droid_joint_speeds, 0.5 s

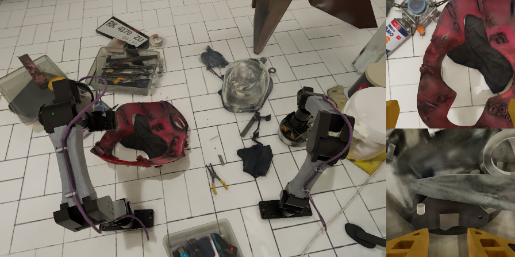R joints -17 109 74 -56 0 45, 323 -411 46, -1 0 -100, -89 -46 1, 30. L joints 13 77 97 -83 5 10, 274 359 310, 46 1 -89, 3 -100 0, 93. Camera -164 49 984, 50 -2 -87, -7 -100 -2

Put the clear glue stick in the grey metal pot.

[0.23, -0.17, 0.37, -0.54, 0.00, 0.18, 0.68, 0.00, 0.00, 0.00, 0.00, 0.00, 0.00, 0.00]
